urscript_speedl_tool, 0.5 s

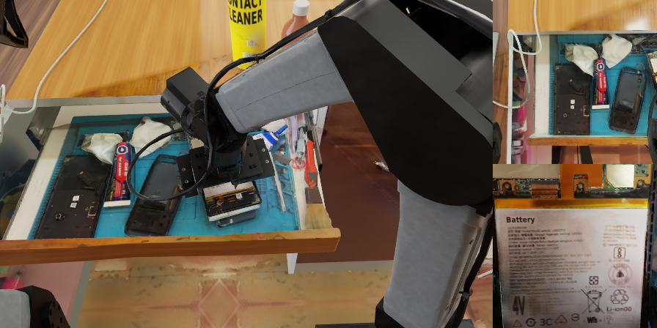R -48 517 375, -7 95 31, 96 -2 27, 98. L -310 226 361, -3 89 46, 100 0 6, 98. Camera 545, -2 79 62, 100 2 0

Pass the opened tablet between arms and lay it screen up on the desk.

speedl(in_tool([-0.004, 0.001, 0.002, 0.01, -0.02, -0.01]), a=5) # right
rq_move(0) # right
speedl(in_tool([0.000, 0.000, 0.000, 0.00, 0.00, 0.00]), a=5) # left
rq_move(0) # left
